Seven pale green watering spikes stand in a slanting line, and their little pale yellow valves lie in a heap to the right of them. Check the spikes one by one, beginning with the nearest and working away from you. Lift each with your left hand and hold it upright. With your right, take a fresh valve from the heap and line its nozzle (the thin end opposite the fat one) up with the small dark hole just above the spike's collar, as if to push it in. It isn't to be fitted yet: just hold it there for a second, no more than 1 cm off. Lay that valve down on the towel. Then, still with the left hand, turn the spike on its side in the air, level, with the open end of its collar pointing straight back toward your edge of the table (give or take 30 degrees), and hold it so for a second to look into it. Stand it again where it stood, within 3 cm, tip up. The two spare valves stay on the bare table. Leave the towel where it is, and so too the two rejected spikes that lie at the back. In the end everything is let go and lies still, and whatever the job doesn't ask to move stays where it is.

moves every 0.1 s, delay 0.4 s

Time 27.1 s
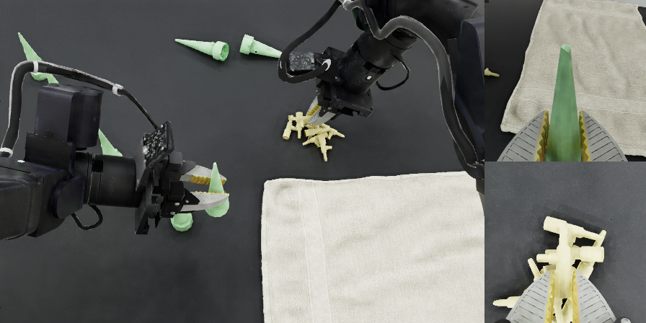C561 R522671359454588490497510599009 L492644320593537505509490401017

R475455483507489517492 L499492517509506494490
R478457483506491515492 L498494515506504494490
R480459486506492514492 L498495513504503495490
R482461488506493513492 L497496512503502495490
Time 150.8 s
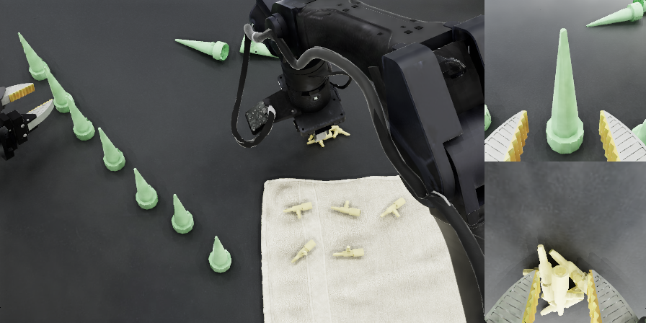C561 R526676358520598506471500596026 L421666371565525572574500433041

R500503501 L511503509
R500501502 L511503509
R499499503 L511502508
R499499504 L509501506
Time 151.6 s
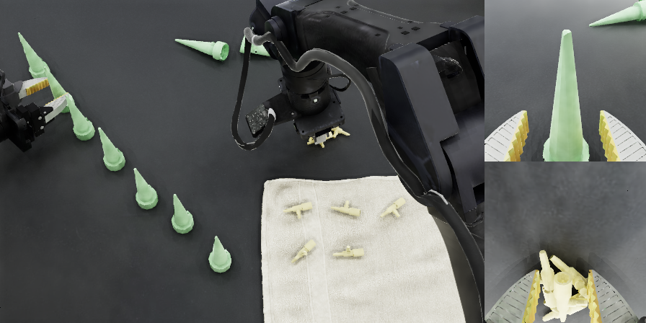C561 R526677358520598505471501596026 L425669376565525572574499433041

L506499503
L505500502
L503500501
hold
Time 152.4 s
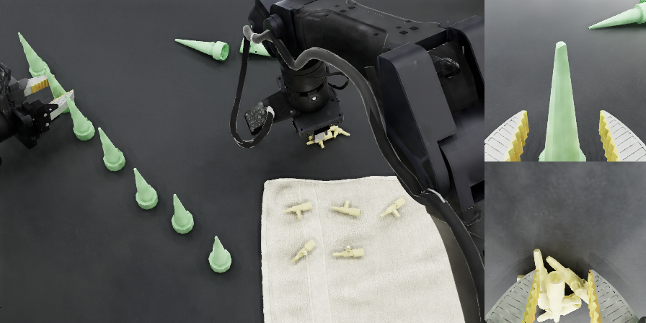C561 R525677358520598505472501596026 L427669377565525572574499433041

R500492502
R499490502
R499489501
R500492500500500503488
R501494500500500506488
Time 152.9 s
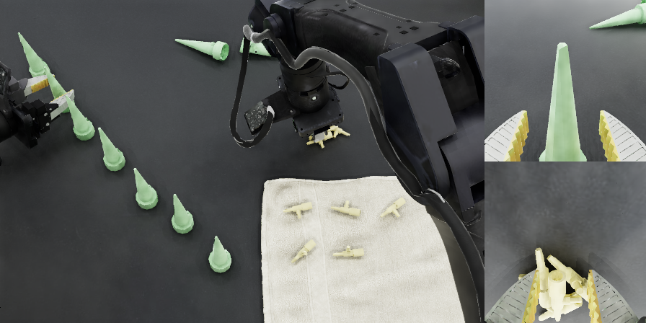C561 R525677358520598505472501596026 L427669378565525572575499433041

R501494499499500511493
R504495497498500514500
R505494497498499512500
R503493497499498509500
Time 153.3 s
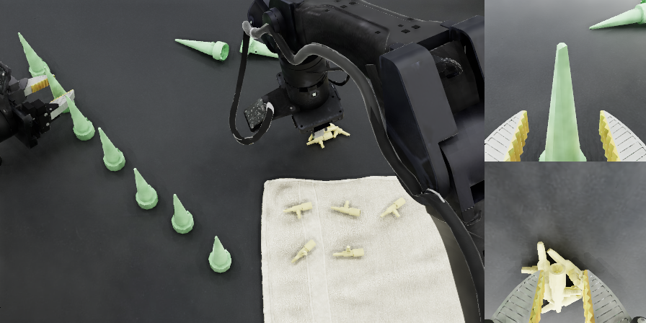C561 R525675358519598503472502596018 L427669378565525572575499433041

R500492498501498505500
R501491498502498504500
R502490499502498502500
R503489500502498502500
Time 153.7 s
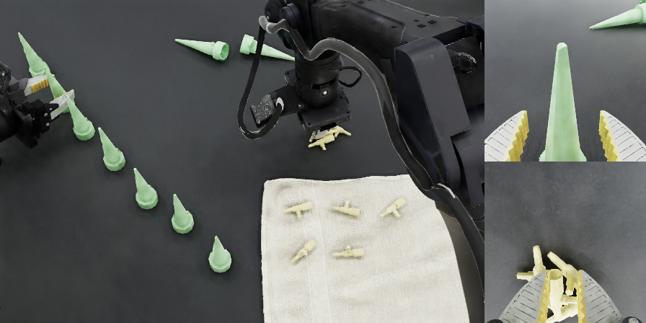C561 R526676357509600499474503596014 L427669378565525572575499433041

R503489501
R503493501
R502497501
hold
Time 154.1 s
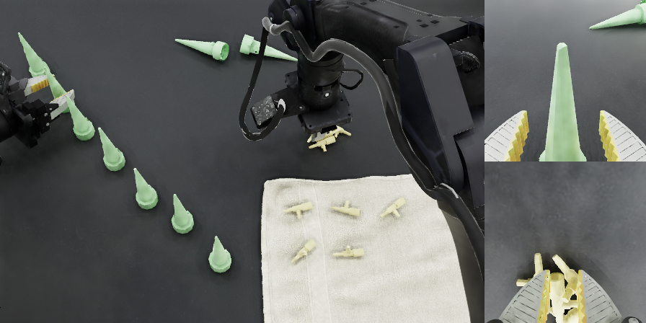C561 R525676357506600498472503596014 L427669378565525572575499433041

hold
hold
R502499497
R503498494
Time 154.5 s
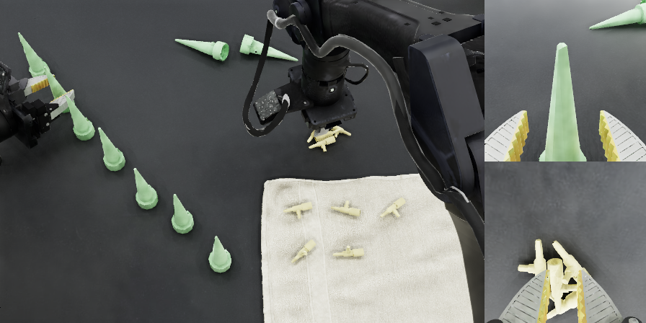C561 R526674357505600500471501596014 L427669378565525572575499433041

R504497492
R504496492
R503499495501500500495
R502502497501500500495
R501505499
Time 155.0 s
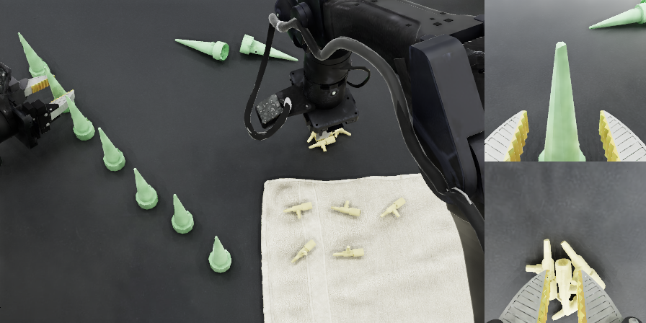C561 R526674356506600499471502596014 L427669377565525572575499433041

R501506499
R501504501
R500503501
R500502504
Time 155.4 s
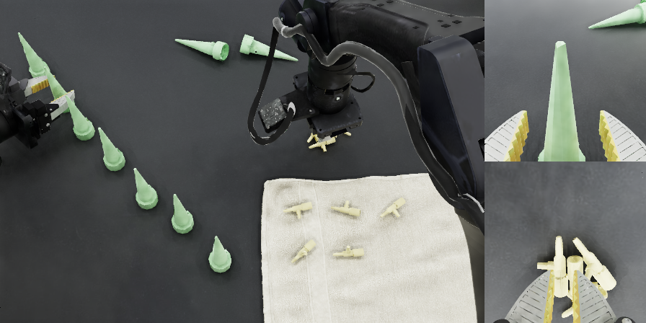C561 R527674354505600500471501596010 L427669377565525572575498433041

R499502506
R499501507
R497501510
R497502511
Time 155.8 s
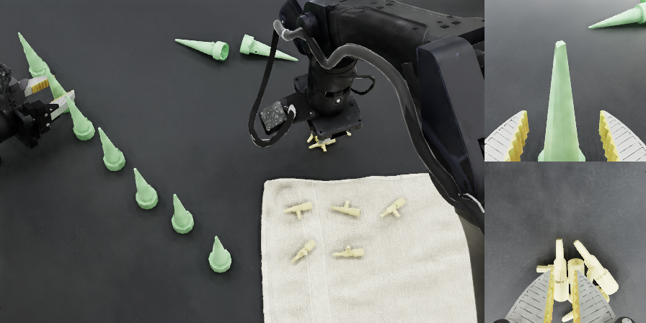C561 R527675354505600501471501596009 L427669377565525572575498433041

R498505508
R499509505
R501512501496501498500
R501512500496501498500
R500512501497501499500
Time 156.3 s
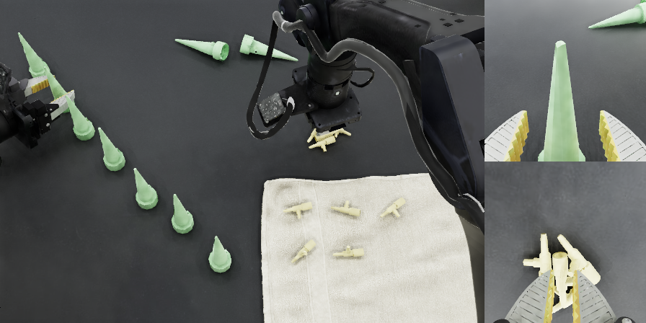C561 R526672357504600504471497596009 L427669377565525572575498433041

R500512501497501499500
R501510500
R500505500
hold
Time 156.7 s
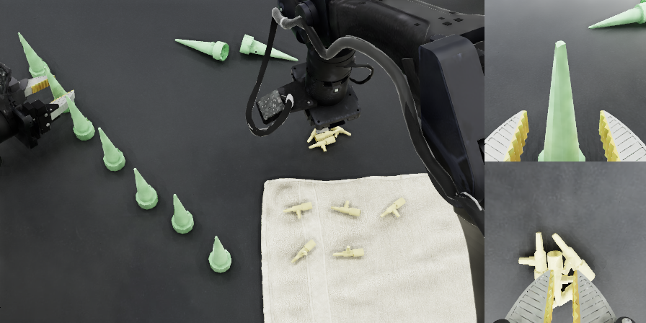C561 R526672357504600503471498596009 L427669377565525572575498433041

hold
hold
hold
hold
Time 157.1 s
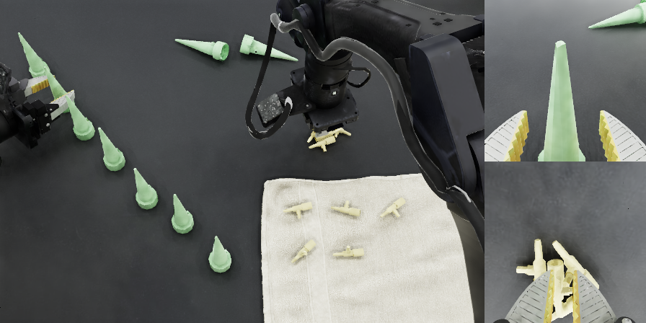C561 R526675357505600501471501596009 L427669377565525572575498433041

R500503500
R500505500
R500505500
R500504501
R498502503
R496502506
R494500509
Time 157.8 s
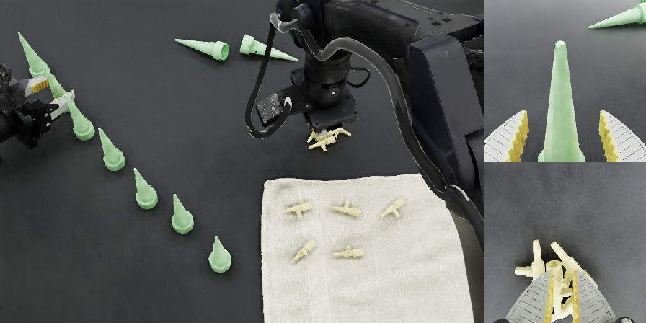C561 R526676357505600500472501596009 L427669377565525572575498433041

R492500509
R491499510
R490499510
R492497505
